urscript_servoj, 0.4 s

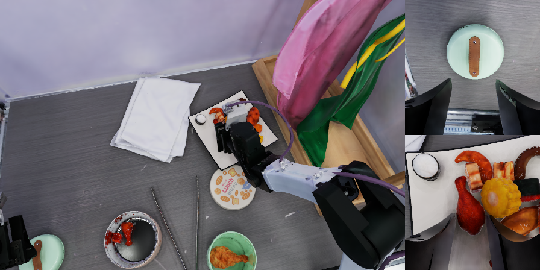R joints 21 117 58 29 12 7, 483 -152 27, 86 11 -49, 13 -99 0, 42. L joints 25 83 61 -52 7 22, 250 418 102, 29 1 -96, 5 -100 1, 57. Camera 147 2 769, 42 -10 -90, -22 -98 0
servoj([0.3691, 2.0354, 1.0066, 0.5021, 0.2117, 0.1170]) # right
rq_move(131) # right
servoj([0.4424, 1.4553, 1.0659, -0.9091, 0.1162, 0.3767]) # left
rq_move(89) # left

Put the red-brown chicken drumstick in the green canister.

servoj([0.3699, 2.0343, 1.0121, 0.4982, 0.2126, 0.1185]) # right
rq_move(144) # right
rq_move(87) # left
